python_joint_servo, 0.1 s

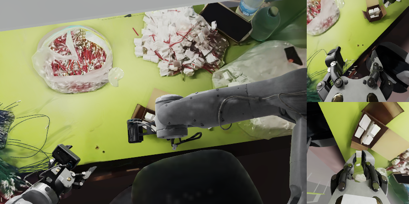R joints -2 -70 -23 -102 -16 5 70, 295 -36 54, 0 -1 -100, 100 -10 0, 15. L joints 22 4 32 -128 43 4 8, 244 235 100, 52 -56 -64, -74 -68 0, 82. Camera 187 32 1277, 15 -3 -99, -19 -98 0
right.servo_j([-0.029, -1.228, -0.399, -1.786, -0.272, 0.085, 1.215])
right.gripper.move(0.015)
left.servo_j([0.380, 0.067, 0.556, -2.230, 0.754, 0.078, 0.139])
left.gripper.move(0.082)

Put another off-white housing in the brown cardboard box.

right.servo_j([-0.097, -1.315, -0.313, -1.693, -0.192, 0.386, 1.251])
right.gripper.move(0.000)
